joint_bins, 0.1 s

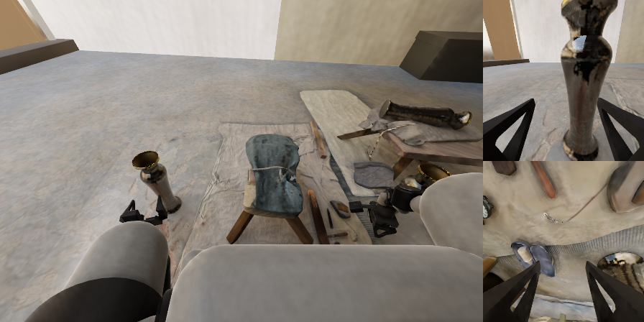R joints 1 70 -19 -97 -24 26 -71, 342 -475 74, -24 -10 -97, 91 -38 -19, 66. L joints 37 14 25 -95 24 -39 -19, 402 414 169, 96 22 18, 23 -97 0, 90. Torso joints 19. Base. Camera 64 60 731, 70 0 -71, 0 -100 1

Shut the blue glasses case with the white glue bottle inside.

128 129 127 129 125 124 126 187 128 128 128 128 128 128 128 254 128 128 128 128
